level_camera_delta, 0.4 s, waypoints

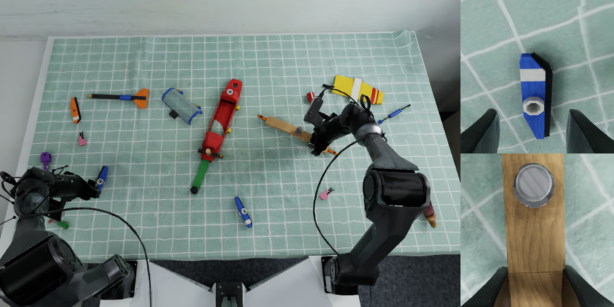R 264 894 385, -22 96 14, 49 -1 87, 30. L -407 862 228, 8 96 26, -94 -2 33, 40. Camera 928, 0 93 36, 100 0 0

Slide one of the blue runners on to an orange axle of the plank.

R500500500500500500487 L499511497497499499499
